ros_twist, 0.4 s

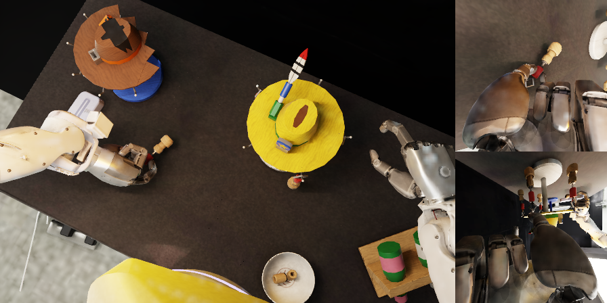R 555 -149 182, 30 67 -68, -88 -8 -47, 38, tips -45 -70 196, -43 -119 200, -22 -78 100, -2 -81 93, 16 -87 81. L 332 291 35, 67 -23 -71, -34 -94 -1, 13, tips -40 84 187, -39 110 193, -20 79 100, 0 81 94, 18 85 83. Camera 246 37 955, 20 10 -98, 45 -90 0

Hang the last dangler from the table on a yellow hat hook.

right_twist: {linear: {x: 0.000, y: 0.000, z: 0.000}, angular: {x: 0.00, y: 0.00, z: 0.00}}
right_gripper: {position: 0.038}
right_thumb: {thumb_x: 0.000, thumb_y: 0.000, thumb_z: 0.000}
right_index: {index_x: 0.000, index_y: 0.000, index_z: 0.000}
right_middle: {middle_x: 0.000, middle_y: 0.000, middle_z: 0.000}
right_ring: {ring_x: 0.000, ring_y: 0.000, ring_z: 0.000}
right_little: {little_x: 0.000, little_y: 0.000, little_z: 0.000}
left_twist: {linear: {x: 0.020, y: -0.057, z: 0.073}, angular: {x: 0.62, y: -0.43, z: -0.78}}
left_gripper: {position: 0.000}
left_thumb: {thumb_x: 0.000, thumb_y: 0.000, thumb_z: 0.000}
left_index: {index_x: 0.000, index_y: 0.000, index_z: 0.000}
left_middle: {middle_x: 0.000, middle_y: 0.000, middle_z: 0.000}
left_ring: {ring_x: 0.000, ring_y: 0.000, ring_z: 0.000}
left_little: {little_x: 0.000, little_y: 0.000, little_z: 0.000}
